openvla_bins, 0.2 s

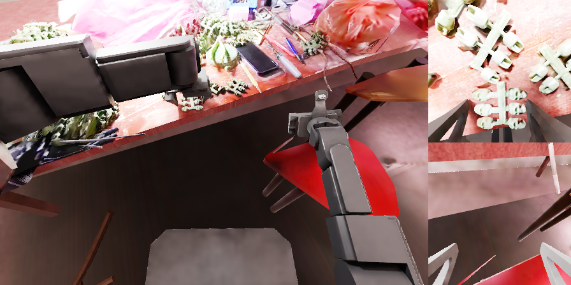R 313 -90 636, 12 -47 88, 98 -6 -17, 99. L -69 -120 546, -1 39 92, 99 -12 6, 70. Base. Camera 428, 0 -49 -87

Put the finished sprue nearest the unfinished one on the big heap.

128 128 128 128 128 128 253 129 129 129 129 128 129 160 128 128 128
